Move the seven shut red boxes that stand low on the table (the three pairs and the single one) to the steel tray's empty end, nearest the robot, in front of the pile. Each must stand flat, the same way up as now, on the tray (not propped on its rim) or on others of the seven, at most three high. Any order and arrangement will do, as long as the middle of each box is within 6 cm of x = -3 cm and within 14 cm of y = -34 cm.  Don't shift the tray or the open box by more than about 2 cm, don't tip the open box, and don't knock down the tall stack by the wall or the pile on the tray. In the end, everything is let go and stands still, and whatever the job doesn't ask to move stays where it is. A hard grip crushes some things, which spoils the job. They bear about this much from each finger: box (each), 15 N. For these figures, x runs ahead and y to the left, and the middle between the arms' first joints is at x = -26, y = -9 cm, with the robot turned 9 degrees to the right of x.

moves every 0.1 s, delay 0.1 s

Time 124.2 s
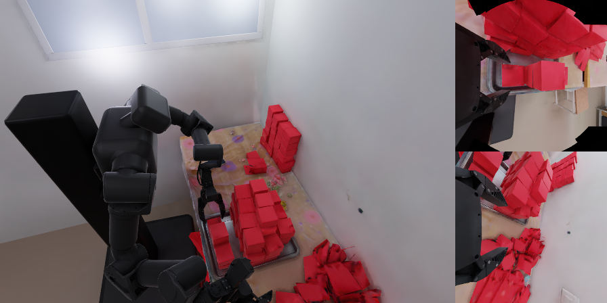C545 R530716317569559543554498416108e415707326 L481750393514586451404499472077e450687496

L491456548499497498500e486475546
L503461551499493498500e485468548
L520465554500489498500
L535473552500486498500
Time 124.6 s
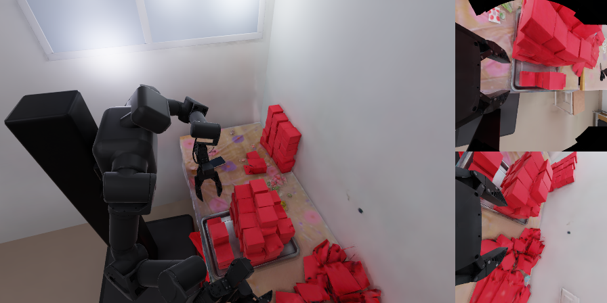C545 R530716317569559543554498416108e415707326 L481734414518585451407499463077e444678513

L544480551499485498500
L547489550499486499500e486474524
L550495550500487499500e491477518
L547501551501491500500
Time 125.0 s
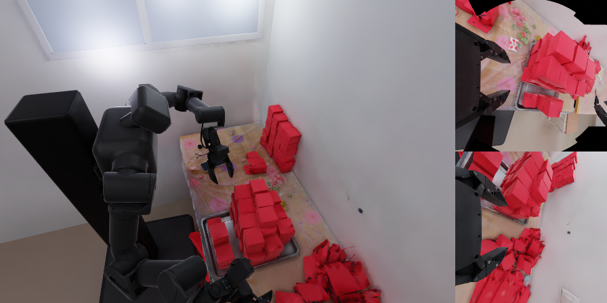C545 R530716317569559543554498416108e415707326 L500729434529584455416500445077e438668523

L544505553500495500500
L536509558500500500500
L528513561501504500500
L520516564501509500500
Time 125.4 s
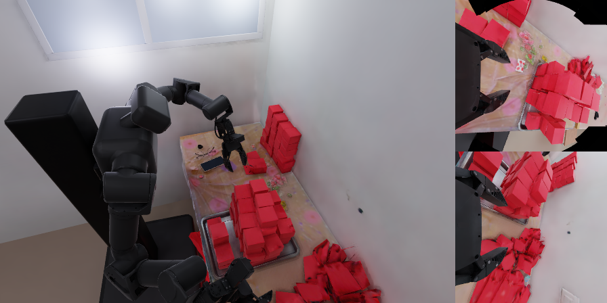C545 R530716317569559543554498416108e415707326 L517732456530584455416500445077e434662528

L514518565500513500500
L513520568501513501500e492501502
L514519568501512501500e502508497
L520517561499508500500
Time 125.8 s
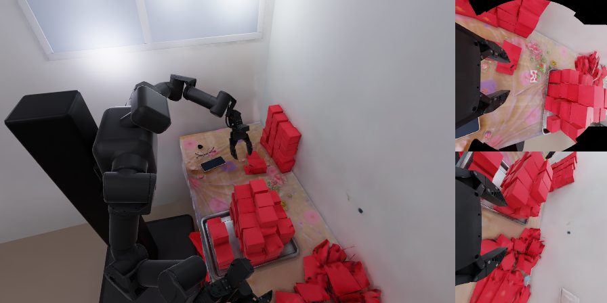C545 R530716317569559543554498416108e415707326 L523738482520584449406501465077e432660530

L525515559500504500500
L525511548
L524506538
L517503526
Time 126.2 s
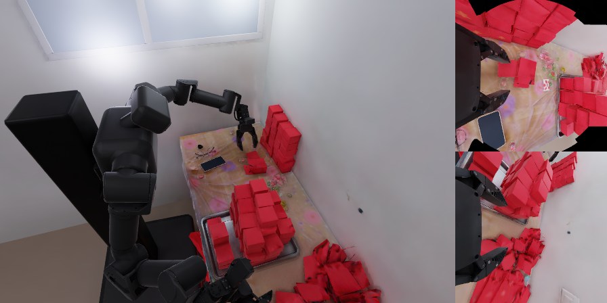C545 R530716317569559543554498416108e415707326 L533743502518584448405501469077e439663525

L512502519
L506500510
L502499503
hold
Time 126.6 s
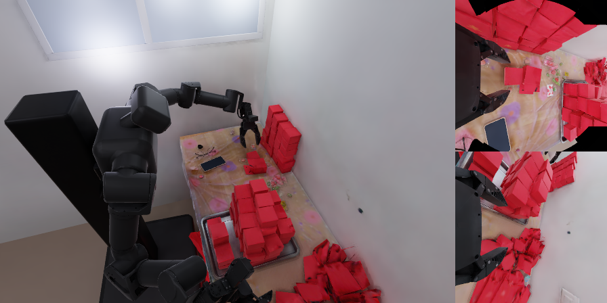C545 R530716317569559543554498416108e415707326 L536744506518584449405501468077e445665521

hold
L502506496500500500510
L503513492500500500510
L504524487500500501508
L503531485
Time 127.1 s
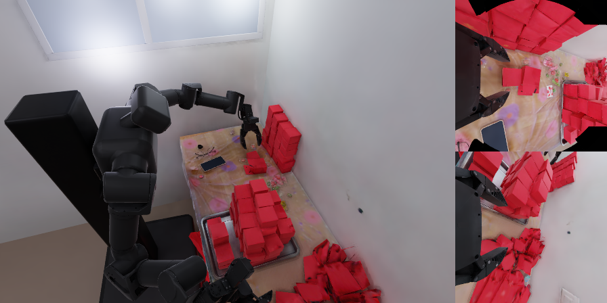C545 R530716317569559543554498416108e415707326 L538748504519584449406501467087e447666519

L503529485
L501525488
L501518492
L500514494
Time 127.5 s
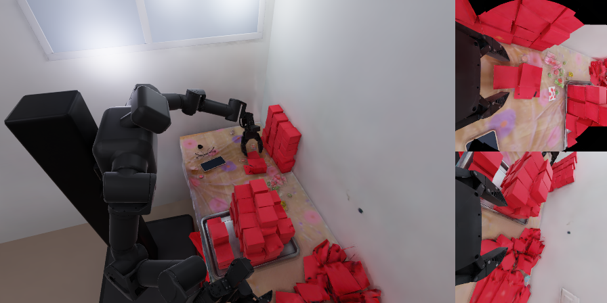C545 R530716317569559543554498416108e415707326 L540758498518584448405500467087e451670513

L500508498
L498504500
L498502501
L498502501
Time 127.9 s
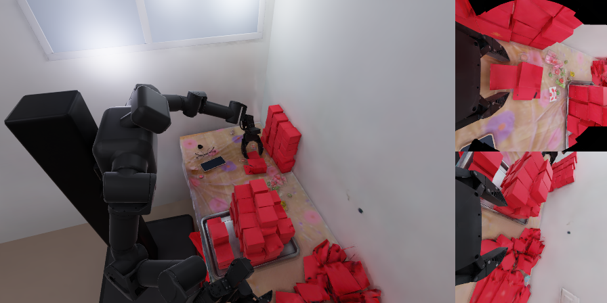C545 R530716317569559543554498416108e415707326 L540760498518584449405500467087e452672511

L499502500
L499502500
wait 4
L500500500500500500473
L500500500500500500473
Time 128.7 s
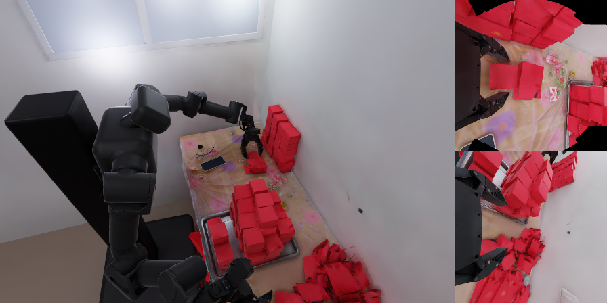C545 R530716317569559543554498416108e415707326 L540760498518584449405500467082e452672511

L500500500500500500479
L500500500500500500492
hold
hold
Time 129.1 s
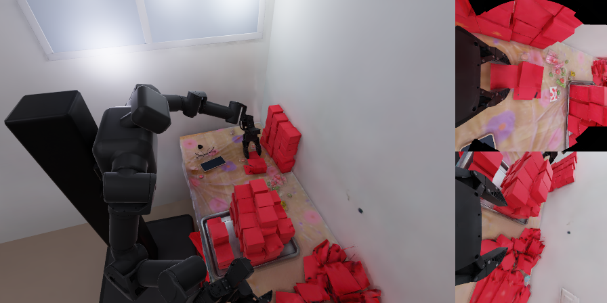C545 R530716317569559543554498416108e415707326 L540760498518584449405500467061e452672511

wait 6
L500500500500500500495
L500500500500500500495
L498490505500500500494
L496480510500500500494
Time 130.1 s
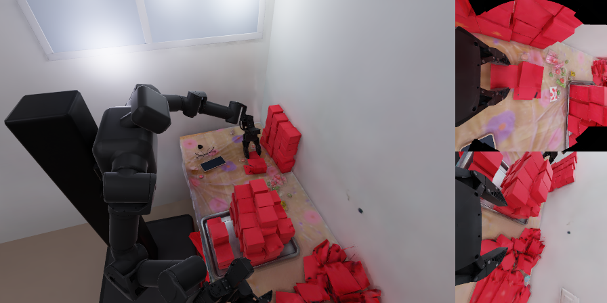C545 R530716317569559543554498416108e415707326 L539759498518584449405500468059e450670514

L491465514500499499495
L489453511499500499495
L483457491499499499507
L478466469500498499500
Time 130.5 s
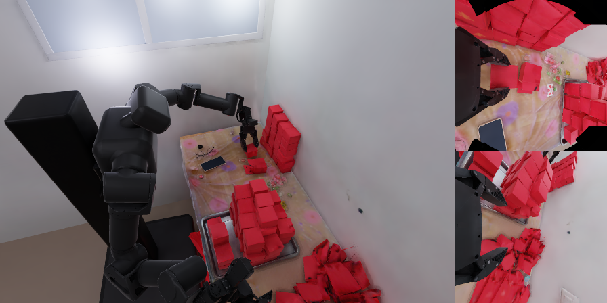C545 R530716317569559543554498416108e415707326 L534744502519584449407500464058e441664523

L472477447500496500500
L472482437500494500500
L471484430499494500500e481504505
L473484432499493500500e489510500
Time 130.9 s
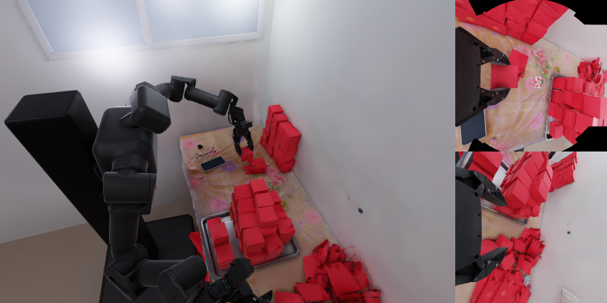C545 R530716317569559543554498416108e415707326 L523737479525584452411500455058e430661530

L470485433499494500500
L468485434499496499500
L463487436499500500500
L460490439
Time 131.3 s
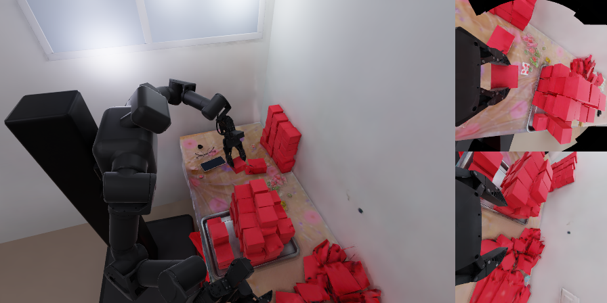C545 R530716317569559543554498416108e415707326 L510732452528584453415500448058e429667528

L457492443500505499500
L452493445500508499500e506529482
L453497444499510500500e511531477
L455500441498511500500
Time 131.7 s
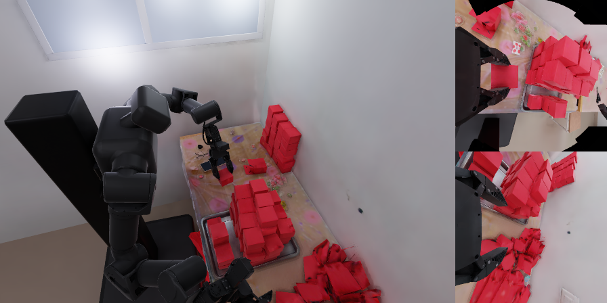C545 R530716317569559543554498416108e415707326 L491730430525584451410501456058e434677519

L464505438499511500500
L471509434500511501500
L487512434500508501500e533523448
L501515437499505501500e532514450
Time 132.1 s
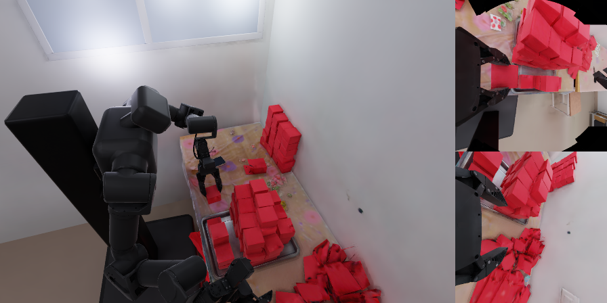C545 R530716317569559543554498416108e415707326 L480734404518584448405500468058e443689502

L511517448500503500500
L511519457
L508521472500502501500
L504524482e515489497
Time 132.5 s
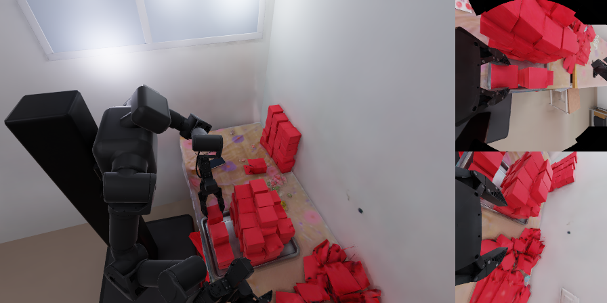C545 R530716317569559543554498416108e415707326 L484741385516583447404500471058e451692489

L504520493e512488502
L503516499
L502507501
L500502501
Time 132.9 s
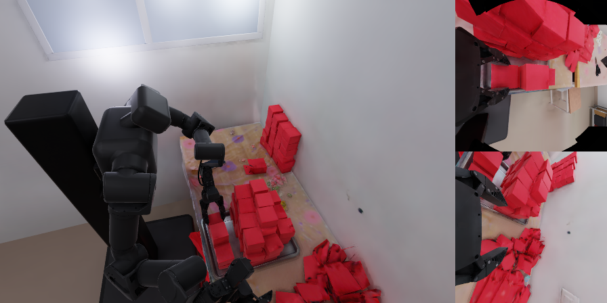C545 R530716317569559543554498416108e415707326 L485747382515583447404500472058e454689488

hold
hold
L500500502501500500520
L500500502501500500520
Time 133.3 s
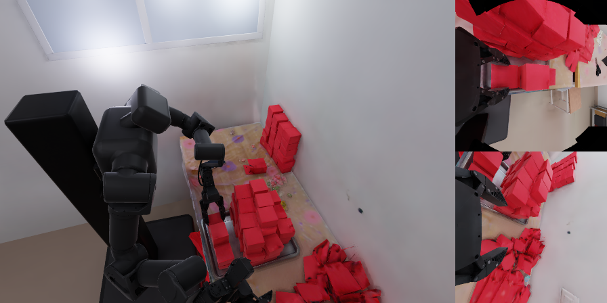C545 R530716317569559543554498416108e415707326 L485748383515584447404500472062e454689489

L499493508500500500515
L497486515500500499506e503488517
L494476527e500483528
L492469535
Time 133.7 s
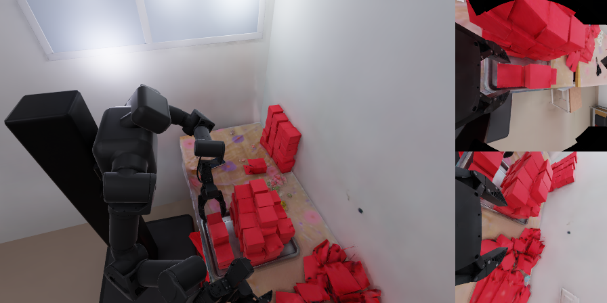C545 R530716317569559543554498416108e415707326 L482743389515584447404499472077e453686494

L493469535
L494471531
L496479522e499476525
L499485516e503474521
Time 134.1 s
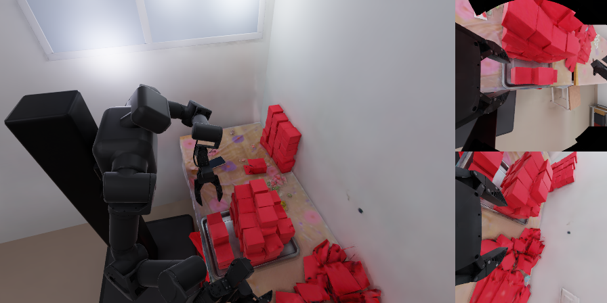C545 R530716317569559543554498416108e415707326 L479732401515583447404499472078e451680505

L501493510
L501498503
hold
hold
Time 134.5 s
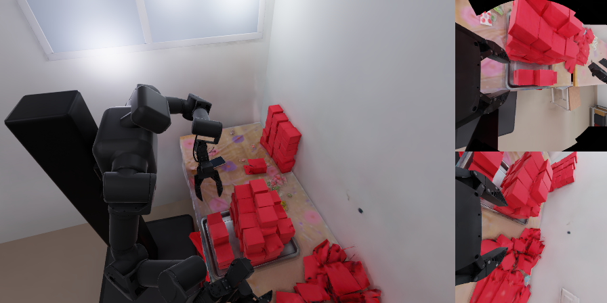C545 R530716317569559543554498416108e415707326 L479730403516584448404500472078e452675509

hold
hold
hold
hold
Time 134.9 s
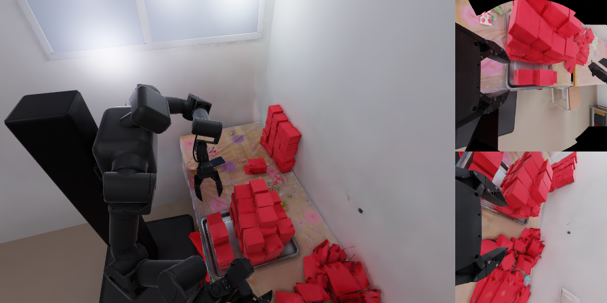C545 R530716317569559543554498416108e415707326 L479730403516584448404500472078e452675509

hold
hold
hold
hold
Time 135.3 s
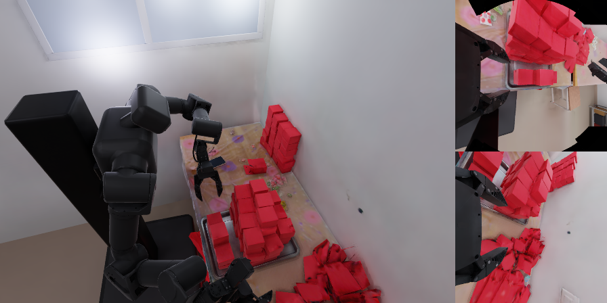C545 R530716317569559543554498416108e415707326 L479730403516584448404501472078e452675509

hold
hold
hold
hold
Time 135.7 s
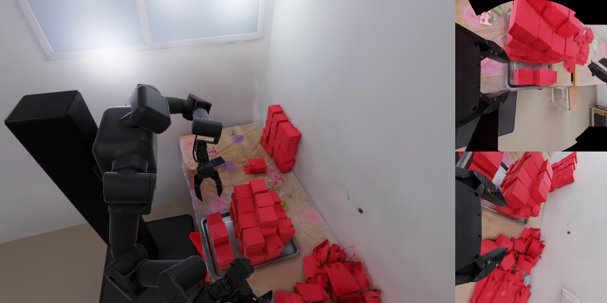C545 R530716317569559543554498416108e415707326 L479730403516584448404501472078e452675509

done
